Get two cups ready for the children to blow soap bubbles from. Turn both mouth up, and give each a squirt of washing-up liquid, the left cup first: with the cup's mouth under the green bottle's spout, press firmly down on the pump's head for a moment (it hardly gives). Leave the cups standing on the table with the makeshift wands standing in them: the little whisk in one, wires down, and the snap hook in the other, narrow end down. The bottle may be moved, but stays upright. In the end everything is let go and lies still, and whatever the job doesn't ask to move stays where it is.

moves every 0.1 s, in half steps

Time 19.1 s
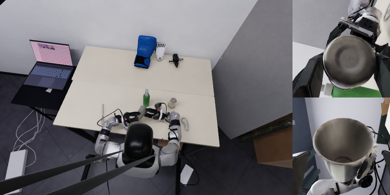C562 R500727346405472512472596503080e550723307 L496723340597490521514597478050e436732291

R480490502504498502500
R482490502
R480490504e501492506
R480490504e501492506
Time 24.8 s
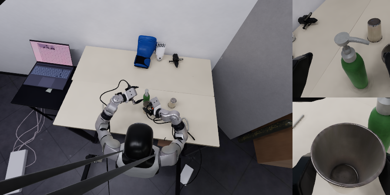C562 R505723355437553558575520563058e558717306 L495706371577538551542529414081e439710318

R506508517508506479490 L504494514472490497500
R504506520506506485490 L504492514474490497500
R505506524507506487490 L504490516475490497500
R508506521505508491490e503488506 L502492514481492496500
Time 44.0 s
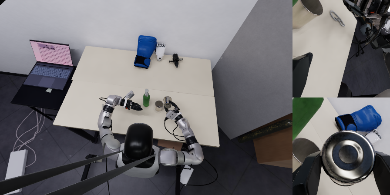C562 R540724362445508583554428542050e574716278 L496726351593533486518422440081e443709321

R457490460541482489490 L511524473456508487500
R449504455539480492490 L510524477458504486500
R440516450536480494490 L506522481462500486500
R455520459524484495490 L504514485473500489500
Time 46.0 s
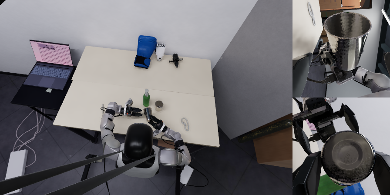C562 R508731340418473551535406507050e562731277 L498733345599499488498400494081e445715319

R493506489 L504502496494500497500
R495504492 L504498498
R499502494
R499502494 L504498498
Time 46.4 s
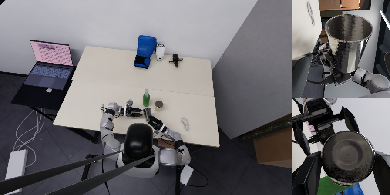C562 R508731339418473550534406506050e562731277 L498734345599498488498400496081e445715320

R499502494
R499502494
R500502496
hold
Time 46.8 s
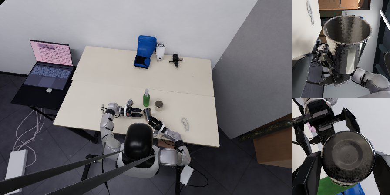C562 R507732339418473550535407507050e562731277 L498734345599498488497400496081e445715320

hold
hold
hold
hold
L518500500
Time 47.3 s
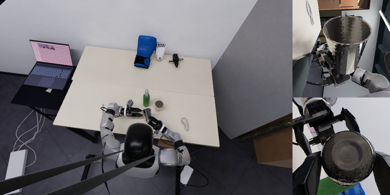C562 R507732339418472550536407507050e562731277 L498734345599497487497400497081e445715320

L532500501
L536496502
L521496504
L516496502502498500500
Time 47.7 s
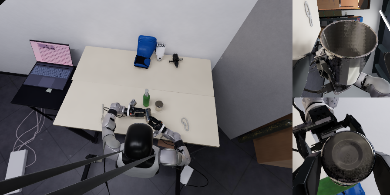C562 R507732339418472550536407507050e562731277 L504733345599498487497400497081e448716320

L518498502
L520496502
L516500500
L514500502
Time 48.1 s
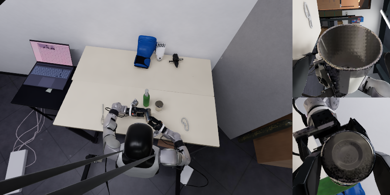C562 R507732339418472550536407507050e562731277 L507733345599498487497400496081e449717320

L514500502
L514500502
L508498503
L504498502
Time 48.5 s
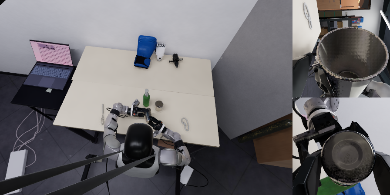C562 R507732339418472550536407507050e562731277 L509733345599498488497400496081e450717320

hold
hold
hold
hold
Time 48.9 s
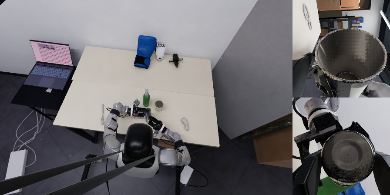C562 R507732339418472550536407507050e562731277 L509733345599498488497400496081e450717320

L500500500502500500460
L500502500500500500460
L500502500500500500460
L498502500500500500460
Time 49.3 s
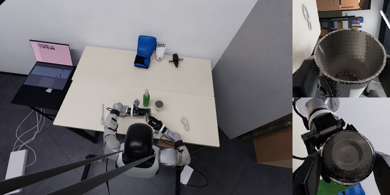C562 R507732339418472550536407507050e562731277 L509733345599498488497400495058e450717320

L498502500500500500460
L500502500500500500460
hold
hold
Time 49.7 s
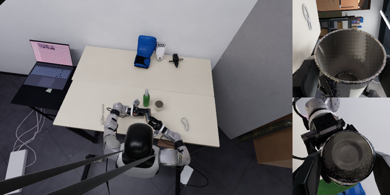C562 R507732339418472550536407508050e562731277 L509733345599497488497400495058e450717320

hold
hold
R500498500500500500532
R500498500500500500532
R500500500500500500526
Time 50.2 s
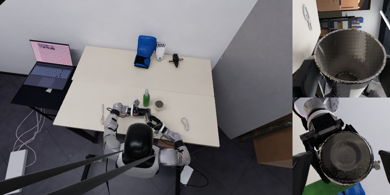C562 R508731339418472550536407507077e562731277 L509733345599497488497400495058e450717320

R500502500500500500507
R500502500
hold
hold
hold
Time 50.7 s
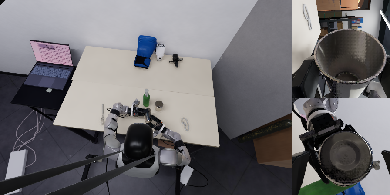C562 R508731339418472550537407507080e562731277 L509733345599497488497400495058e450717320

hold
R521508488 L494494505511496505490
R544512475 L487490509521490510490
R556502482498506502500 L482474516533486508490
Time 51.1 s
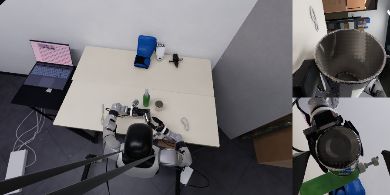C562 R512733336418472551536407508080e563730275 L508734346599505491503401488058e447718318

R556488494497510506500 L482466520539484510490
R548460517493518513500 L484466520539484510490
R544438533490524517500 L486466518535486508490
R534438539492522515500 L488470515529488505490
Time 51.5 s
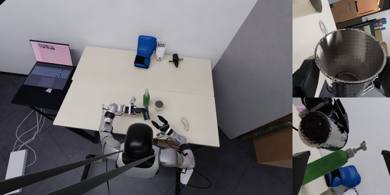C562 R520728338426471560543410509080e566727271 L505731349599514500513406468058e442719315

R533436543488522515500 L488474515525490505490
R529434547486524516500 L488478515525490505490
R529434547484524518500 L485480514523490506490
R524436550480522516500 L485480514525488505490
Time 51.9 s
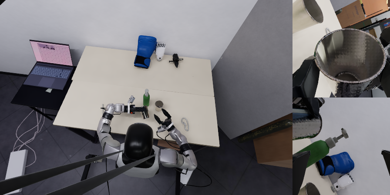C562 R525718346437470572552415510080e568725270 L503729351598519507520412456058e440719313

R522436554474520517500 L484480516527486507490e495512487
R515450543477514515500 L487480513523490506490e499512490
R506462538471508513500 L488482515525486511490
R498468538463504512500 L487486513526484515490
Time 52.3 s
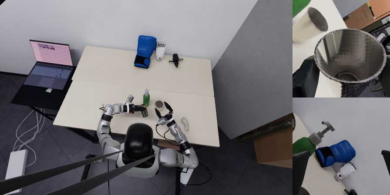C562 R526710354445478581560422519080e570723273 L501727353596524516529421446058e439721311

R492472539457498511500 L493484513530480519490
R488484534455496511500 L497480512530478521490
R487494528457494509500 L503482510529474525490
R486498524459492509500 L507484507527472525490
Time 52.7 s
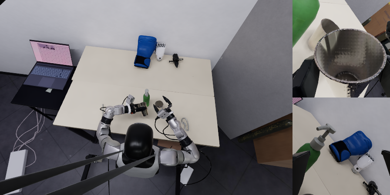C562 R523707359443495582564434540080e571720281 L501726355588534533548437438058e439723310

R488500523461492508500 L511486505525472525490e524522497
R488498523463492508500 L511490505525472525490e530520501
R490498523462494506500 L509494505523472528490
R493500525462494506500 L505496508523470530490
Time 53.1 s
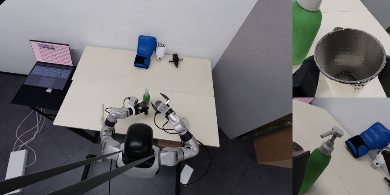C562 R520706363438510578564448557080e571716290 L503725356574542553567457440058e444726310

R493500525460494506500 L513496505521472530490
R493502525459494509500 L515496504521472530490
R489502525457492509500 L513498507519472530490
R487502528455492509500 L509500509519472530490
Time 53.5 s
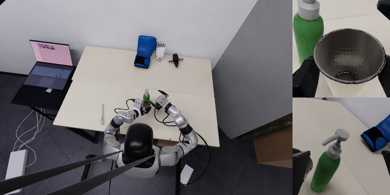C562 R516705367433525570562467571080e568710299 L506724357557546568582477447058e450726313

R489502527457494509500 L505502513517476524490
R492504523461496508500 L501502512514480519490
R496502519466496506500 L499502512509484513490
R499498512480498504500 L497500510507490509490
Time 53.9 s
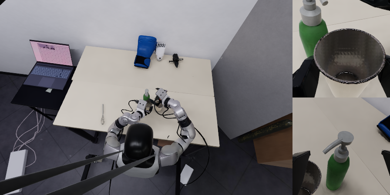C562 R514706370429536561560486579080e565705307 L508724358545546576588490454058e454726315

R501498512484498504500 L497500512505492506490
R497494512482498504500 L495500513504494504490
R494488515481498506500 L496500515504492504490
R494490515479498506500 L498498514504494504490
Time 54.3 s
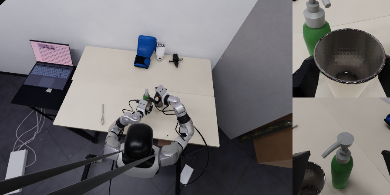C562 R513706372427541555559496581080e562702310 L507724359542546579590493456058e455725315

R497492510484498504500 L497498512502494502490
R501492506494500503500 L499498508
R504492504 L498498504
R502488502 L498496504
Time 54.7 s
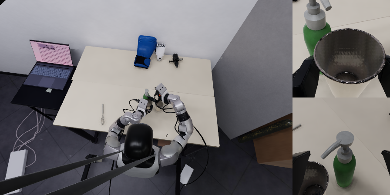C562 R513707372427544552558502581080e561700311 L508724360541546579590494457058e456725316

R500486502 L498496504
R500486502 L498498502
R500486502 L496498502
R500488502
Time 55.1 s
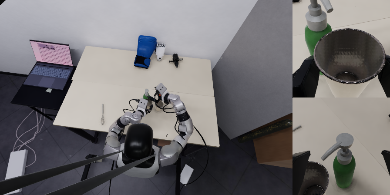C562 R513706373426543552558501581080e561700311 L507724361540546579590494458058e456725316

R500492502
hold
hold
hold
hold
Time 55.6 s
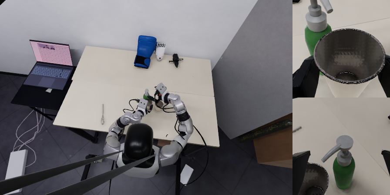C562 R512705373426542553558501581080e561700312 L508724360540545580590494458058e456725316

R491500507500500500460 L497500512
R481500514500500500460 L496500523
R476506519498500498460 L495500529
R480512520498500496460 L495498527
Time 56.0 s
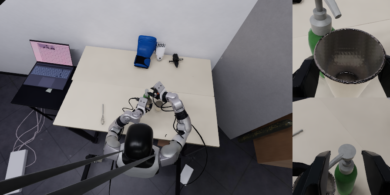C562 R509704375425542552557502582027e558699314 L507724364540546580591494458058e455724316

R484516518498502498464 L496496523
R486516516500502498481 L498496518
R489518509 L499496512
R495520509 L499496508
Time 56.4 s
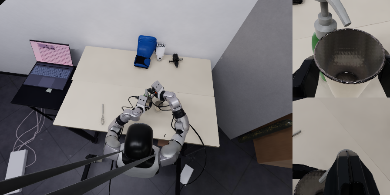C562 R506706377425542552558502582000e556699315 L506724366539546580591494458058e455723317

R496518504 L500496504
R498522502 L500496502
R506540497491502495500 L500496502
R510556495485504492500 L500496502
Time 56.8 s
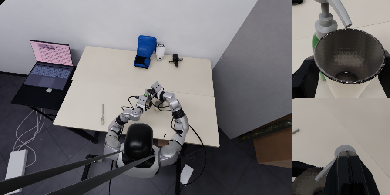C562 R506709377426542552558502581000e556701315 L506724366539546580591494458058e455723317

R506544495487502493500 L500496502
R509558493483504490500
R513570491479504488500
R515578488475504489500
